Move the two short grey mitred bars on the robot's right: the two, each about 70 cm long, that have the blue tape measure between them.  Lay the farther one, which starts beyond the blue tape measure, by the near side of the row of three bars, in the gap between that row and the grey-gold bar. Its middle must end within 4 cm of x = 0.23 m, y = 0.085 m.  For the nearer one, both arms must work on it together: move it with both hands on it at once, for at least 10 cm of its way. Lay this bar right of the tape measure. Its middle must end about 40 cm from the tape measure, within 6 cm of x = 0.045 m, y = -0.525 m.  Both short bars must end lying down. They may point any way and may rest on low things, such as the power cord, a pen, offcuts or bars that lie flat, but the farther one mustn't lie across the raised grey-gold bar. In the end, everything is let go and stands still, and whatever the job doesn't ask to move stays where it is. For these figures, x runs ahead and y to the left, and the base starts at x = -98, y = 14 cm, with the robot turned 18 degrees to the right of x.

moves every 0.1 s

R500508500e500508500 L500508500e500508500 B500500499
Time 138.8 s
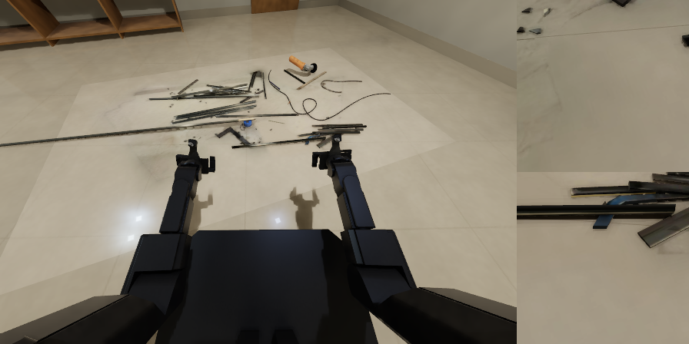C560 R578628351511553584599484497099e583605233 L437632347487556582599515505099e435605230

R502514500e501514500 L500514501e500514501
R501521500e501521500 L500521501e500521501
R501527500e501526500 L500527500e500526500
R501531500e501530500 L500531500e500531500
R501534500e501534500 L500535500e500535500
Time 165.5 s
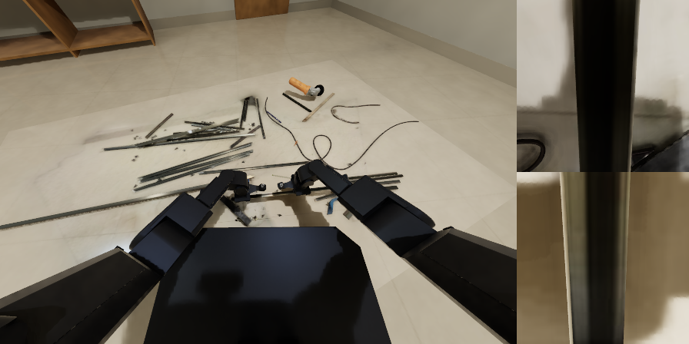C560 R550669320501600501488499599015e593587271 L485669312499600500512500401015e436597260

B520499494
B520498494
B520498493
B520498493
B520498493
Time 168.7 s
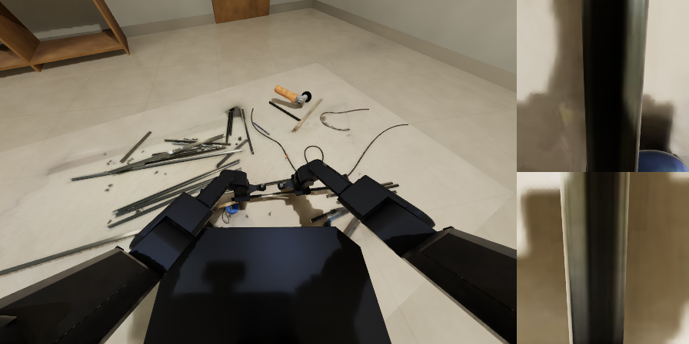C560 R550669320501600501487499599015e593587271 L485669313499600501512501401030e436597260

L500502500500500500526
R502501501 L500503497499501500506
R503501501 L500504495
R503501501 L499504496
R503501501 L499504496
R503501501 L498488499
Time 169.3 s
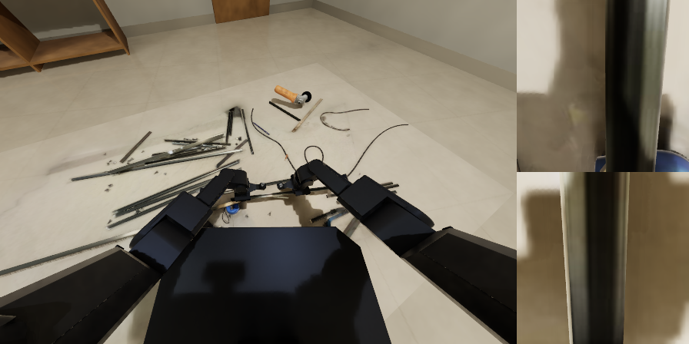C560 R550669320500600501487499599015e593587271 L485668313499600500512500401045e436597260

R503501501 L497473501
R503501500 L498472505
R505501503500495500490 L489490514502497498500
R508501505500490500490 L480506521501495497500
R516499508501488497490 L471511525500494500500
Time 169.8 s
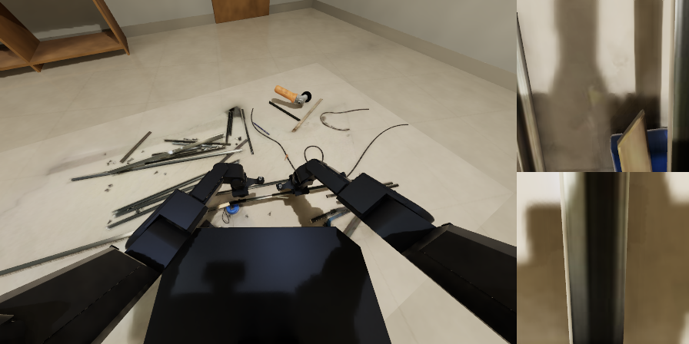C560 R548669321497600501478499598015e593585274 L482662318504600501514500401045e434596261

R522499509501488497490 L468514529500495501500
R522501507500487497490 L474520526500495500500
R519501506500489496490 L476522517499496502500
R519501507500488497490 L484530505498498502500
R519502507500486498490 L490538500
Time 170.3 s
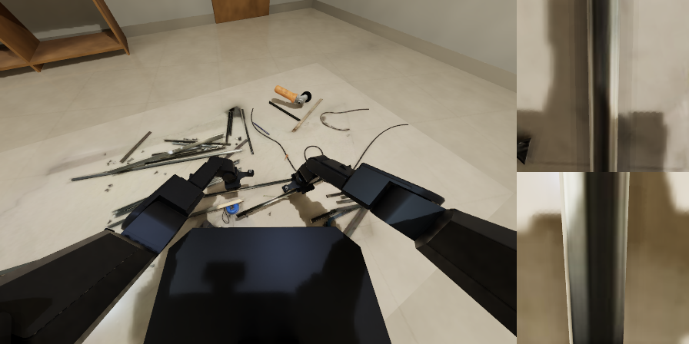C560 R553669323496600500455499590015e595578282 L472671329506600504521503402045e432590270

R522501507501489496490 L495534495497500503500
R522508508501489496490 L504517495497501502500
R520515507500486497490 L516504498
R518520504499492496490 L521499502500502498500
R511520503500498497490 L522499502501502497500
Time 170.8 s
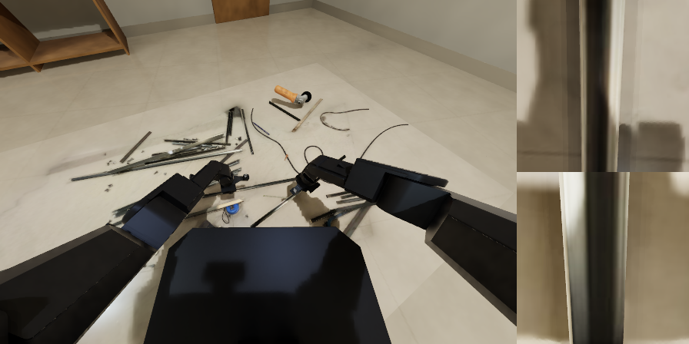C560 R561675327499600501441499580015e594573288 L466678327502600502522501403045e432589273

R501519500 L522499502501502497500
R497512498 L521499500
R499512497 L520500500
R501513497 L518500500
R501513496 L512500500
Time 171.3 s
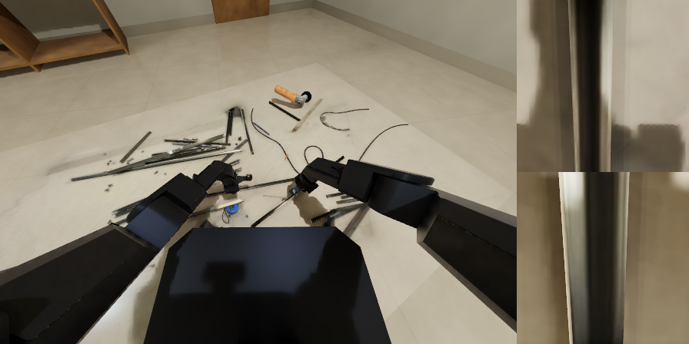C560 R561679328499600502441498580015e589574289 L471678327504600502521501402045e434589273

R499512495 L504500501
R499513495
R499514494
R499513493
R500510492
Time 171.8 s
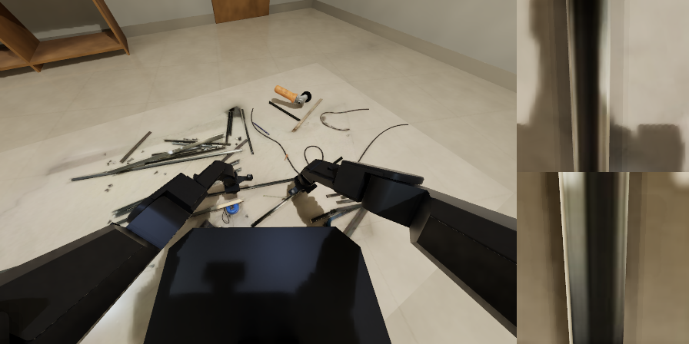C560 R560682329499600502441498580015e585575290 L471678327504600502521501402045e434589273

R501508492
R500507492
R499507492
R499507492
R499507492
R499506493
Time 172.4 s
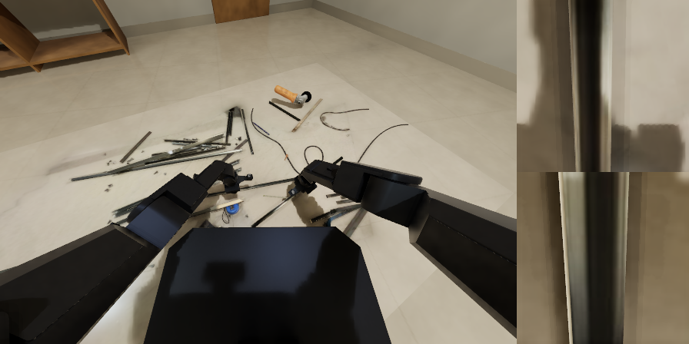C560 R561683329500600502440498580015e585575289 L471678327504600502521501402045e434589273

R499505493
R499505494
R498504495
R498502497
R498502497
R498502498
R498502498
R498502498
R499502498
R499502498
R500502499
R500502499
R499502499
R499502499
R499502499
R499502499
hold
R499502499
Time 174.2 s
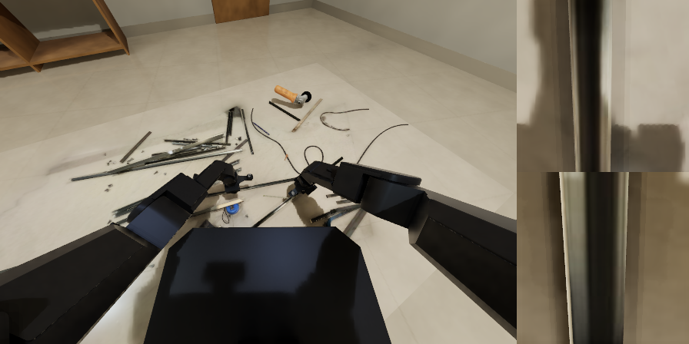C560 R561684328500600501440499580015e585576289 L471678328504600502521501402045e435589274

R499501499500500500530
R499501499500500500530 L501501500
R501486501500500500524 L500507502
R503465512502500500506 L499512503
R504455519505500502500 L496516501
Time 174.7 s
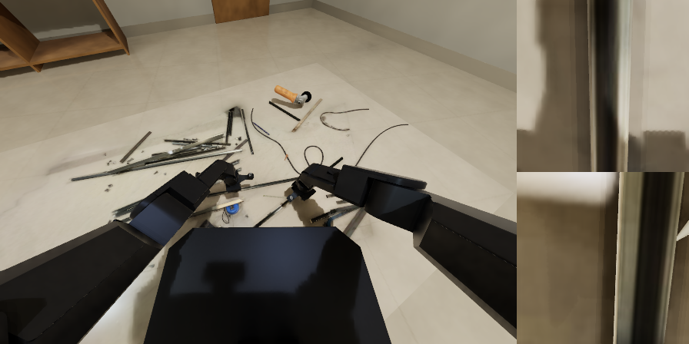C560 R558681320501600496438504579043e588576287 L473679330506600504520503402045e436588276

R511462525506502501500 L494514497497500502500
R510467524505502501500 L493512494497500503500
R509469520504501501500 L494510496
R512469521505501501500 L496509496
R516471522505502500500 L496508496
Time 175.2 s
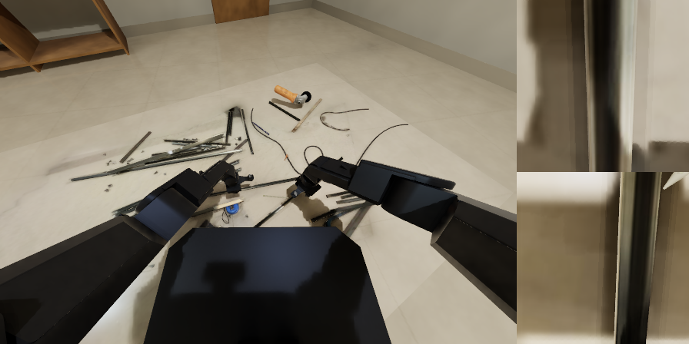C560 R560671321500600497438503578044e597572286 L472682330504600503520502402045e439587279

R513474521504502500500 L496506497
R511477521505502500500 L496506497
R511479521505502500500 L496506497
R513480519504502500500 L496506497
R513479520504503500500 L496506497
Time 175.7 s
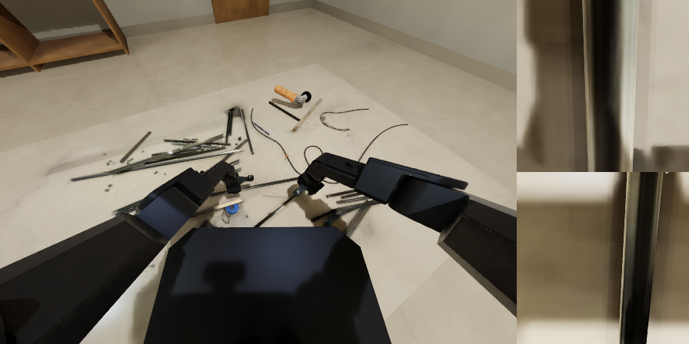C560 R561667321500600496438503578044e600570285 L472684330504600503520502402045e440586280

R511481521505503500500 L496505497
R510484521505502500500 L496506497
R510487519504502499500 L497507497
R511487519504502499500 L497506497
R510487519504502499500 L496505497
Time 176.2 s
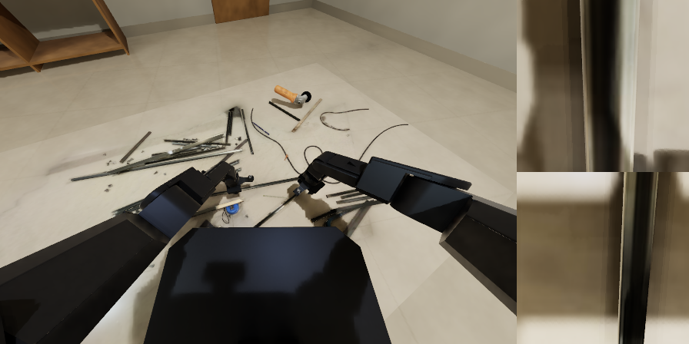C560 R562665322500600497438502579044e601570285 L472685330504600502520502402045e441586280

R511487520504502499500 L496504497
R508490515503502500500 L495504497
R505496506 L496504497
L496504497
L497503498
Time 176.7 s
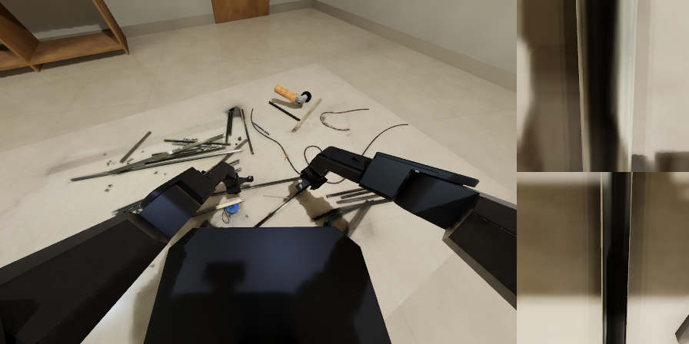C560 R564662326500600500440500580044e603568286 L472685329504600502520501402045e442586281

L498502498
L499502499
hold
L499502499
L499502499
L499502499
L499502499
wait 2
L500501499500500500460
L500501500500500500460
L500501500500500499470
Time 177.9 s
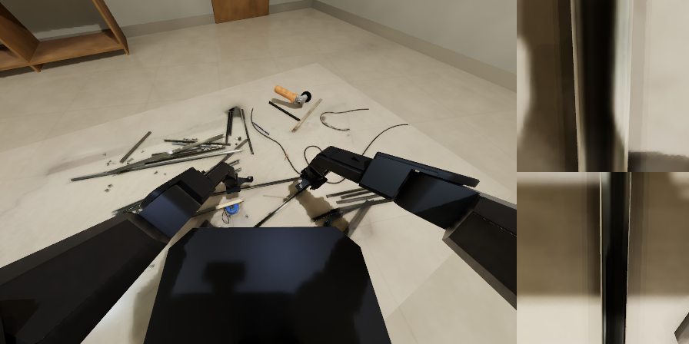C560 R564662326500600500440500580044e603568286 L471685329504600502520501402015e441586280

L499501500500500500486
L499501500500500500486
L500501500500500500486
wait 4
L500484500
L501468500
L489461502503499497490
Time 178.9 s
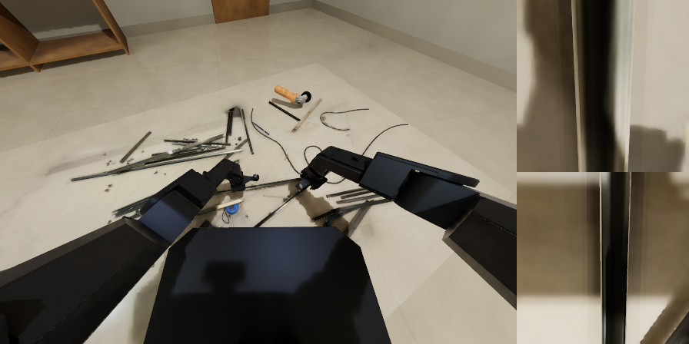C560 R564662326500600500440500580044e603568286 L479677327505600499517499401015e439588276

L456464501503496500490
L436479498503494502490
L437493494503495502490
L443500488501496502490
L458500492500496502490
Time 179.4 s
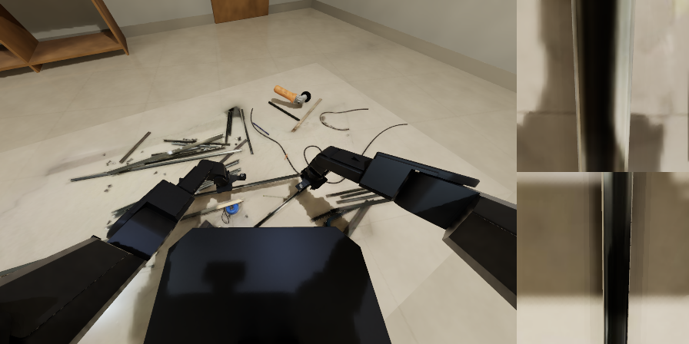C560 R564662326500600500440500580044e603568286 L463670323505600501521500402015e425590265

L455498494500496502490
L451497493501496501490
L438498490501495503490
L446501490500496504490
L452499491500496503490
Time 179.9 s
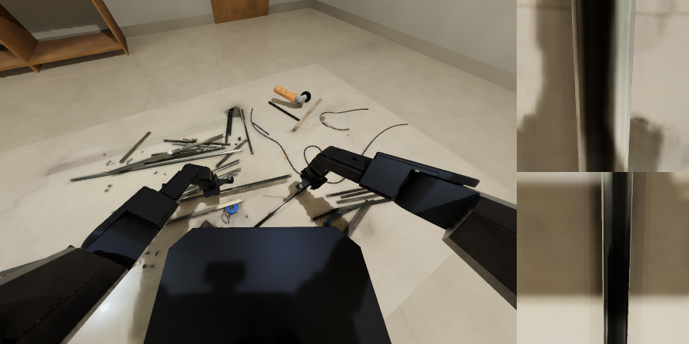C560 R564662326500600500440500580044e603568286 L450671319505600501524500403015e416589259

L453497491501496502490
L442497488501496502490
L447498490500496504490
L448497491500496505490
L452495491500496502490
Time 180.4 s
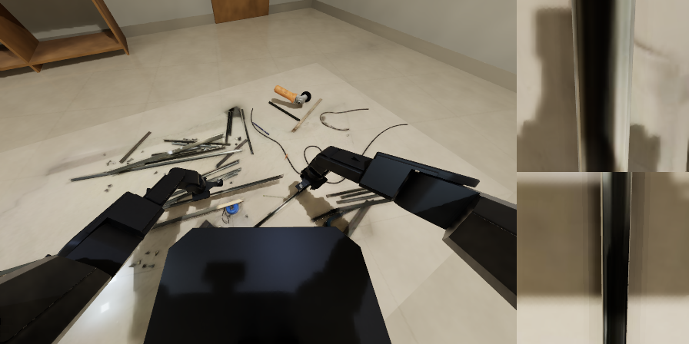C560 R564662326500600500440500580044e603568286 L439671315506600502527500404015e409586254

L441496486500496503490
L447496490500496504490
L449496490500496504490
L451495491501497502490
L438496485500496504490
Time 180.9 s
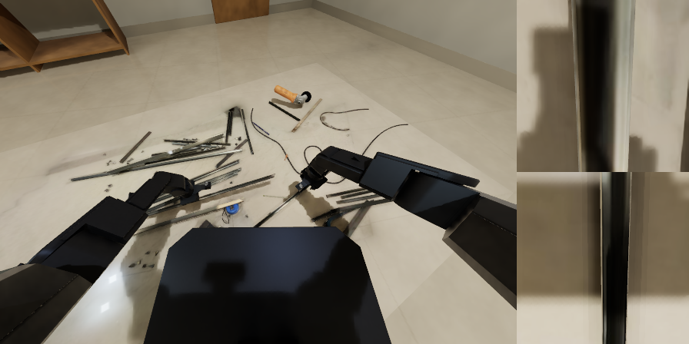C560 R564662326500600500440500580044e603568286 L426671310509600502530500405015e402583250

L443496487499496506490
L447496487499496506490
L449496488500496503490
L438495483499496504490
L442495486499496507490
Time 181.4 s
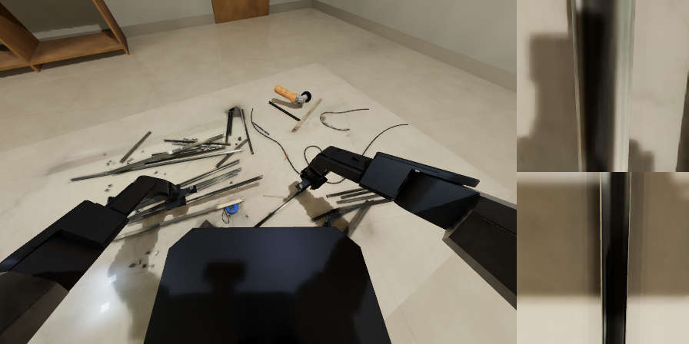C560 R564662326500600500440500580044e603568286 L411671305508600502533500406015e395578247

L446498486499496506490
L450503485499497503490
L445502483498497505490
L449506487498496507490
L461510494500497505490
